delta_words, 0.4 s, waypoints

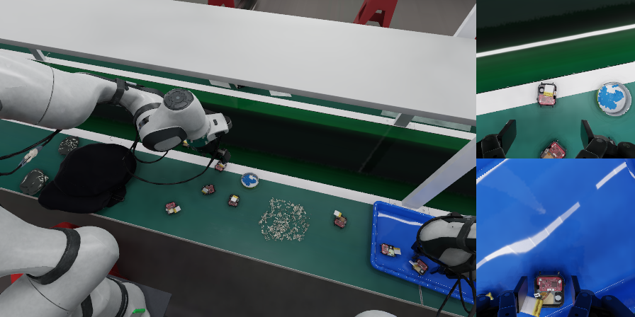R 580 846 203, 0 100 0, 65 0 -76, 55. L -85 756 543, 17 96 20, 88 -6 -46, 78. Camera 869, 0 81 58, 100 0 0

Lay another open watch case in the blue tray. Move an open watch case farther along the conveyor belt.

R left 20 up 36 away 11 tipaway 0 open 1 L right 4 down 14 away 10 tipaway 1 tipleft 1 open 1
